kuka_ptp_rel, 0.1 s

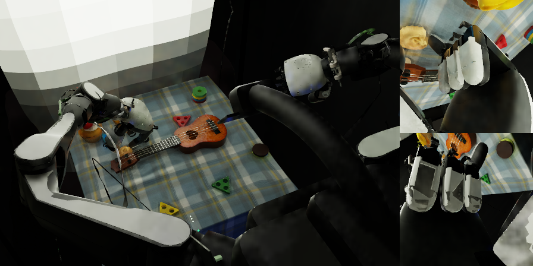R joints -29 -20 57 -87 52 -19, 374 -317 149, 1 0 -100, -44 -90 0, 55, tips 40 115 72, 44 38 85, 26 79 3, 39 82 -12, 57 74 -22. L joints 17 -82 102 127 -49 -26, 513 127 21, -21 29 -93, 25 -91 -34, 33, tips 23 -102 81, 24 -47 86, 19 -76 14, 35 -75 4, 52 -75 -7. Camera -245 248 857, 62 -29 -73, -42 -91 0

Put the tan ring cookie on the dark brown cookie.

R: GRIP(60.6)
L: PTP_REL {A1 0.20, A2 0.76, A3 -0.36, A4 -0.02, A5 0.28, A6 -0.26}
L: GRIP(39.0)
